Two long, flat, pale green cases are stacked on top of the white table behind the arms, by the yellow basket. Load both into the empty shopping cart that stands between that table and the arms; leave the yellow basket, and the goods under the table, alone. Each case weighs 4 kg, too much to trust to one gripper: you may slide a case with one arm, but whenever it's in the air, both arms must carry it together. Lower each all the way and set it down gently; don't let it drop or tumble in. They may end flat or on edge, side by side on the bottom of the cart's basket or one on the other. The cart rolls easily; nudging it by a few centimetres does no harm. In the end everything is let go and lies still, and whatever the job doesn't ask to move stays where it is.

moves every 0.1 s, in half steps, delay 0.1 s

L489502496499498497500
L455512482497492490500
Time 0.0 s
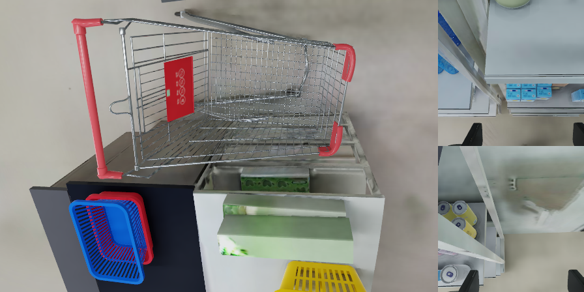C617 R583614383498588547600500505088 L413613342495588547600500509088

L408524461492482480500
L367540431492472469500
L343556399491466459500
L335572362494462451500
L344586329499460444500
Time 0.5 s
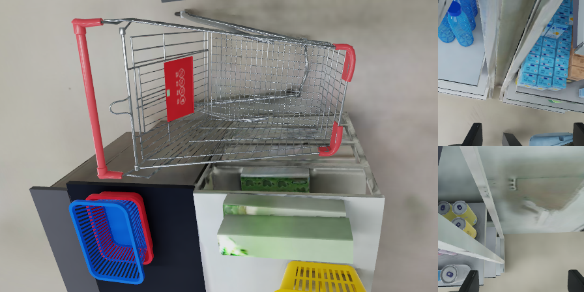C617 R583614383498588547600500505088 L385623324509590542592477530088

L367596303506458443500
L399604285515458441500
L437608280520460444500
L474608287525462449500
L506604305528466457500
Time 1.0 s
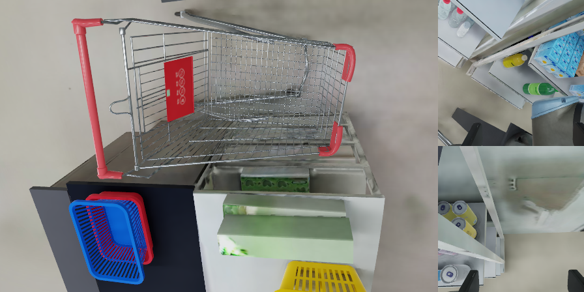C617 R583614383498588547600500505088 L364646277531575558559437550088

L528594334529470466500
L541580368529476472500
L540562406524482481500
L528538444515490488500
L513516477506496496500
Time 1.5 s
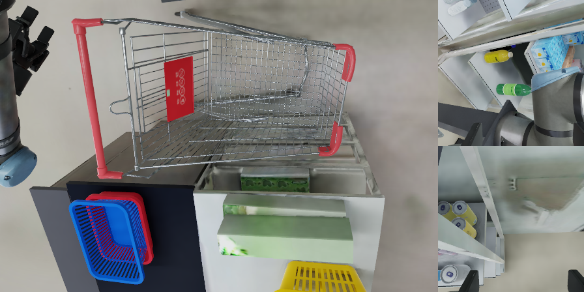C617 R583614383498588547600500505088 L371663248533555577535417544088

L502504494
hold
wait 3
L498504476497498501500
L495514413487492506500
L501528320470484513500
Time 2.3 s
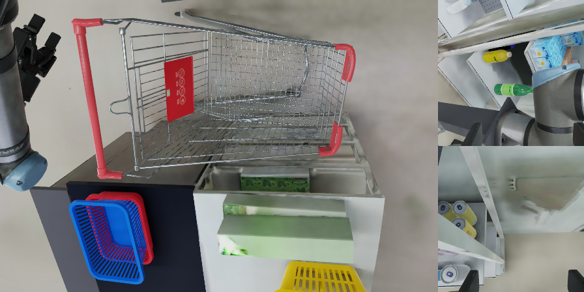C617 R583614383498588547600500505088 L371664243531557576535419546088

L524536226454476515500
L525524299466482511500
L561520258459480507500
L614516199446474504500
L607512232453476502500
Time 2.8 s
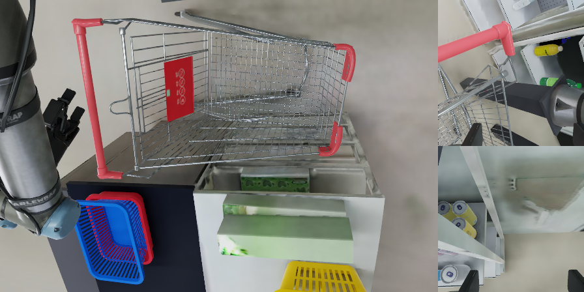C617 R583614383498588547600500505088 L381670184513582555530444577088

L655500239453474496500
L721488216446470489500
L701488253452474491500
L724478296456474486500
L762466314456470480500
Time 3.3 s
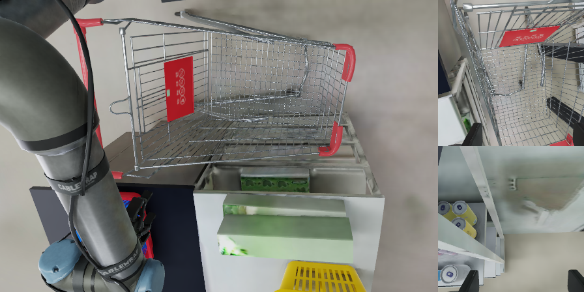C617 R583614383498588547600500505088 L420669131510596525511474596088

L734468340462474482500
L705470395472478484500
L683470423476482485500
L690468426476480485500
L584488473490492492500
